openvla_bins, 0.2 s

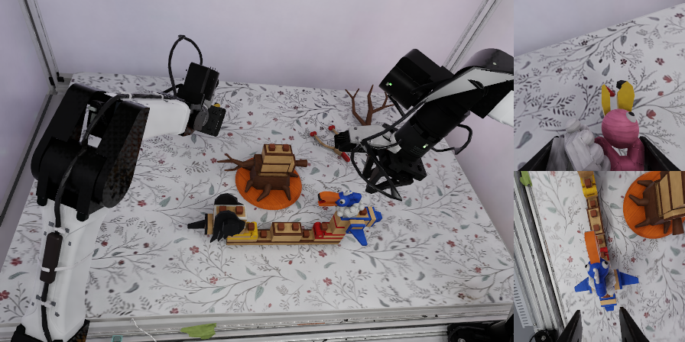R 208 17 651, -41 61 67, 8 -71 70, 36. L -140 -140 885, -4 -17 99, 94 32 10, 72. Camera 699, 15 -62 -77

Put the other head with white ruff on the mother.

125 127 127 116 135 142 96 134 127 105 132 126 148 157
